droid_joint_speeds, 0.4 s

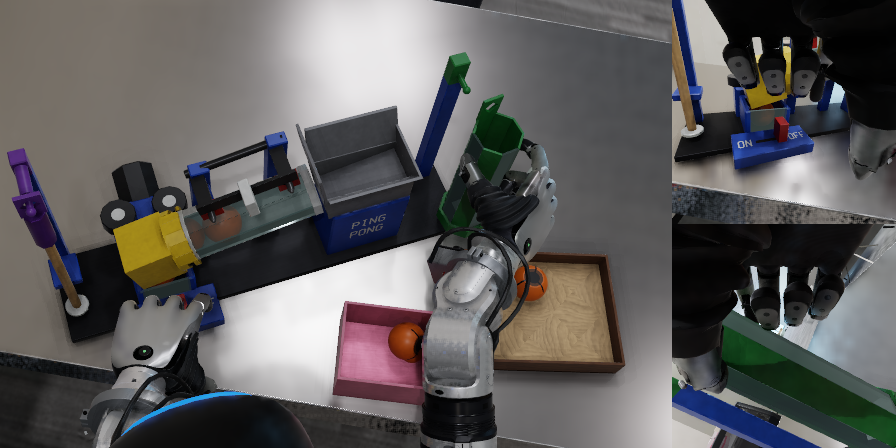R joints -28 -10 -25 -17 -20 48 -19, 346 -350 158, 100 8 -2, -8 100 0, 46, tips 8 -74 140, 8 -138 138, 15 -88 86, 26 -93 78, 38 -100 70. L joints -42 31 -52 -34 67 52 -46, 269 -23 79, -4 -42 -91, 96 -25 7, 64, tips -2 65 132, -2 151 131, 11 95 81, 26 99 78, 41 103 69. Camera 2 12 865, 40 -24 -89, -34 -94 9

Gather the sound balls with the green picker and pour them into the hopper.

[-0.01, 0.00, 0.00, -0.01, 0.00, 0.02, -0.01, 1.00, 0.000, 0.000, 0.000, 0.000, 0.000, 0.000, 0.000, 0.000, 0.000, 0.000, 0.000, 0.000, 0.000, 0.000, 0.000, 0.00, 0.00, 0.00, 0.00, 0.00, 0.00, 0.00, 0.27, 0.000, 0.000, 0.000, 0.000, 0.000, 0.000, 0.000, 0.000, 0.000, 0.000, 0.000, 0.000, 0.000, 0.000, 0.000]
